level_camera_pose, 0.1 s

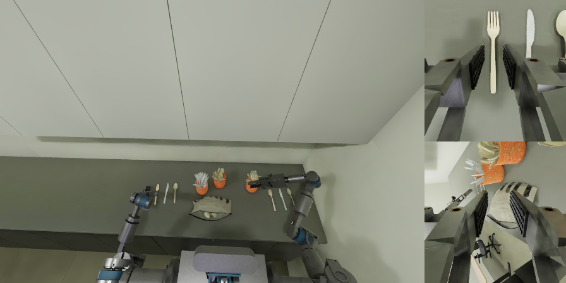R 240 1052 578, -83 53 15, 51 85 -14, 29. L -433 1210 603, -3 86 50, 100 0 5, 24. Camera 1283, -1 74 67, 100 1 0
R560763394417553515551585486029 L392803401497586550600500505024

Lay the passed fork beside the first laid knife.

done
